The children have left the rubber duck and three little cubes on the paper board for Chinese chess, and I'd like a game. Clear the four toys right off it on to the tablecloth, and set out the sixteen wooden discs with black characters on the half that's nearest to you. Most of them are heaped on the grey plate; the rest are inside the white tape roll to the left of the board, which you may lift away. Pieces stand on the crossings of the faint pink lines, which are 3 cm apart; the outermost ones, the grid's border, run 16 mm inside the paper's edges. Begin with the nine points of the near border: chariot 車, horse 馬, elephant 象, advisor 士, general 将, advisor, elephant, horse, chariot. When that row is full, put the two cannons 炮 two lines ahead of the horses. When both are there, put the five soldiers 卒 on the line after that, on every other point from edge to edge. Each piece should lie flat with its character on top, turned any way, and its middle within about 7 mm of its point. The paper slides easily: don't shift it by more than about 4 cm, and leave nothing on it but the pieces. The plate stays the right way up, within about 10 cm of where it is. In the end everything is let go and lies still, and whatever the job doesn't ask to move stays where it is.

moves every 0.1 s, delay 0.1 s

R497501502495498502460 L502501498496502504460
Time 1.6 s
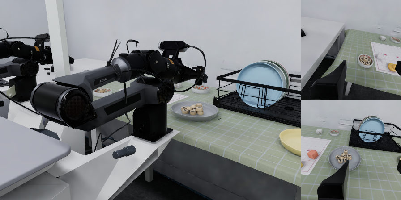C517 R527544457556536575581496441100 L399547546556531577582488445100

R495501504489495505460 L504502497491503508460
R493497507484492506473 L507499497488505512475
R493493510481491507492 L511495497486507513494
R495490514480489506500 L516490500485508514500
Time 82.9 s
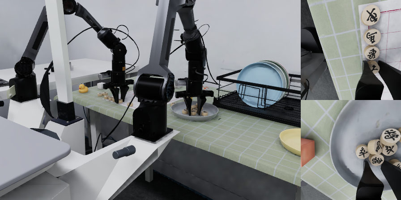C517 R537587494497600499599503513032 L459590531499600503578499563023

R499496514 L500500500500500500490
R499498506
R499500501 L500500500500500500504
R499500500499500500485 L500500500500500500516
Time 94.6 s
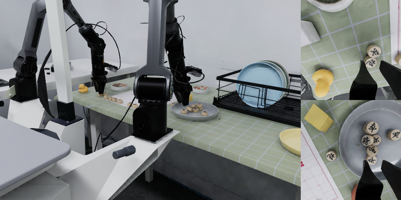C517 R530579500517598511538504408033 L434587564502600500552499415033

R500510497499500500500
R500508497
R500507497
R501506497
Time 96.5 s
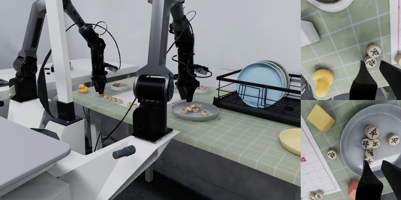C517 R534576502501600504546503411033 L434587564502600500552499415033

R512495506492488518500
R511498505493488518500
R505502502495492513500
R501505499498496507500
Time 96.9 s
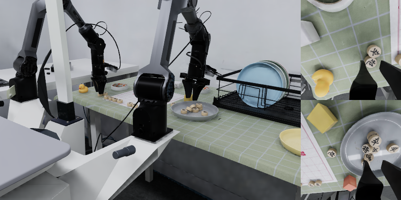C517 R538576505483598494557505418033 L434587564502600500552499415033

R498505499500499503500
R499505500
R499503500
R499505500
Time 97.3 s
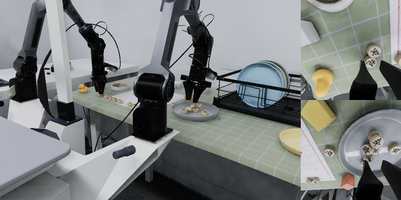C517 R538578504480598491558505419033 L434587564502600500552499415033

R498506500501499501500
R497506501
R498503501
R498500502
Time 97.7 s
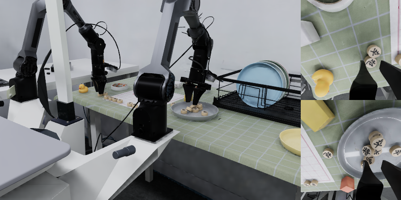C517 R538580503480598491558505419033 L434587564502600500552499415033

R498499502
R498499502
R498499502
R498499502
hold
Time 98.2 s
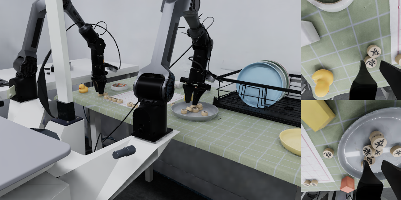C517 R538580504480598492559505419033 L434587564502600500552499415033

hold
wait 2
R499500500
R498500500
R498500499
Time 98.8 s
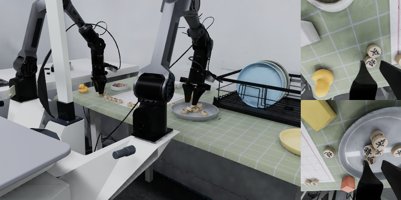C517 R538580504479597492559506419033 L434587564502600500552499415033

hold
hold
hold
hold
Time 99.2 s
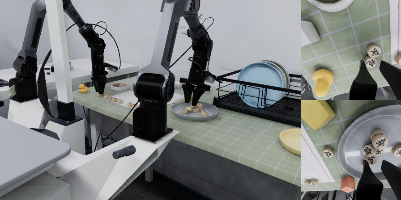C517 R537581503479597492559506419033 L434587564502600500552499415033

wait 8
R499506499
R498512498
R497514498
R497515499
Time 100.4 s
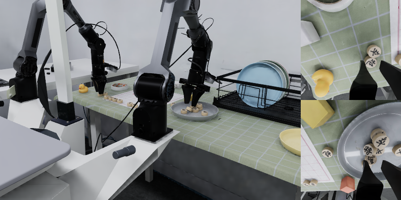C517 R537582503479597492558506419033 L434587564502600500552499415033

R498514499
R498514498
R498508498
R499504498
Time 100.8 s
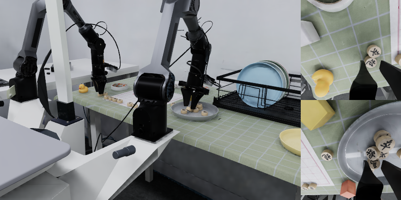C517 R536584503480598494559507419033 L434587564502600500552499415033

R499503498499500501484
R499503498499500501484
R499503498499500501492
R500503498499500501494
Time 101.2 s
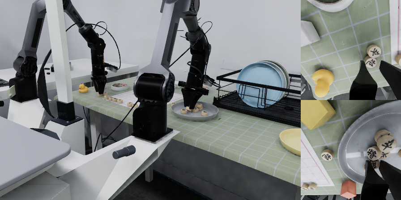C517 R536585504480598494558507419023 L434587564502600500552499415033

R500503498499499501494
R500503498499499501494
R502492501500500500504
R503480504501500499500
R503474503
